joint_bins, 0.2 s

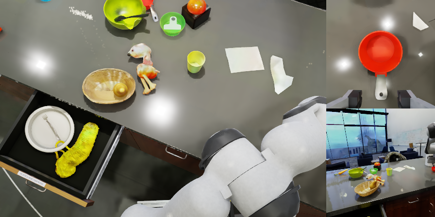R joints -44 36 -26 -99 19 131 31, 269 -612 88, -1 0 -100, -90 -43 1, 42. Camera 146 -22 1004, 31 -2 -95, -8 -100 0

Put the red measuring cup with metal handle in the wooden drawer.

126 136 130 127 133 136 125 137
